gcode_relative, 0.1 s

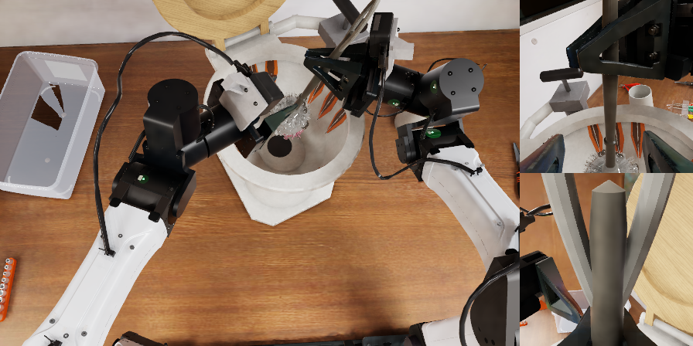R 398 -47 397, 30 94 16, 95 -30 -1, 11. L 363 2 361, 55 -81 -18, -83 -52 -19, 51. Camera 21 54 901, 38 -3 -92, -5 -100 1

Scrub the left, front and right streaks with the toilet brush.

T1 G91 G1 X0.0 Y0.0 Z0.0 A0.0 B0.1 C-0.1 S0.0
T2 G91 G1 X3.1 Y-4.2 Z-1.4 A0.1 B0.0 C1.1 S49.8
